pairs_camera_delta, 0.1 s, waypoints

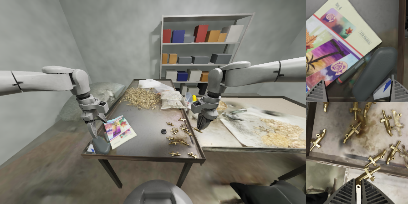R 305 169 571, 2 84 54, -16 -53 83, 9. L -337 174 569, 2 84 54, -5 54 -84, 110. Base. Camera 572, -1 -84 -54

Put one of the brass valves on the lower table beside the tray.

R: position x=+40 y=+35 z=+33 rotation rx=+0.2 ry=+1.9 rz=+1.3 grip=-9 | L: position x=-1 y=+0 z=+0 rotation rx=-0.2 ry=-0.3 rz=+0.1 grip=+1 | base forward=+0 left=+0 turn_left=+0.0
